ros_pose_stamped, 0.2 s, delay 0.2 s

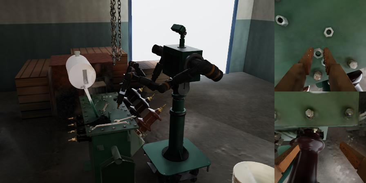R 359 -436 43, 28 -1 -96, -4 -100 0, 72. L 506 -103 32, 27 -12 -96, -41 -91 0, 16. Camera 986 1678 838, -32 -88 -34, -94 34 0
right_pose: {position: {x: 0.3587, y: -0.4357, z: 0.0433}, orientation: {x: 0.990, y: -0.018, z: 0.142, w: 0.003}}
right_gripper: {position: 0.0720}
left_pose: {position: {x: 0.5063, y: -0.1027, z: 0.0325}, orientation: {x: 0.967, y: -0.210, z: 0.144, w: 0.030}}
left_gripper: {position: 0.0162}

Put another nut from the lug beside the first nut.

right_pose: {position: {x: 0.3589, y: -0.4379, z: 0.0442}, orientation: {x: 0.990, y: -0.018, z: 0.142, w: 0.004}}
left_pose: {position: {x: 0.5007, y: -0.1087, z: 0.0164}, orientation: {x: 0.968, y: -0.203, z: 0.142, w: 0.035}}
left_gripper: {position: 0.0280}
